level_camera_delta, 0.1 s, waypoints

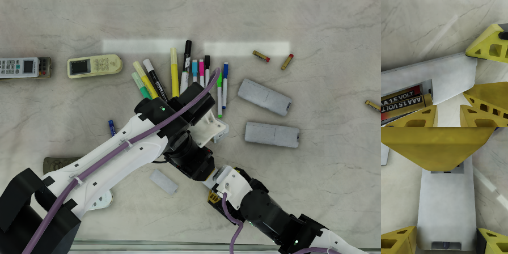R 57 833 35, -58 67 47, 63 0 77, 44. L 12 798 66, 38 87 -32, 67 -50 -55, 16. Camera 847, -1 98 20, 100 1 0

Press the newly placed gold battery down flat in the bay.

R499500500500500501490 L501500501501501500498
